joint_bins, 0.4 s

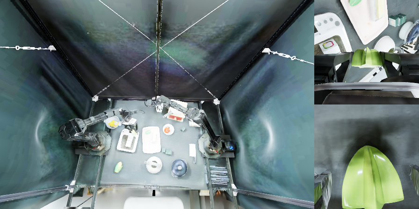R joints -38 42 -25 0 66 -36, 335 -29 26, 8 9 -99, 100 -1 8, 63. L joints 40 -11 34 -44 66 -11, 69 159 162, -44 -47 -77, -23 -77 60, 43. Camera -218 7 1238, 44 -1 -90, 2 -100 2

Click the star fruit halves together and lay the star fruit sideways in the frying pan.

128 129 127 128 129 128 181 128 128 128 128 128 128 143
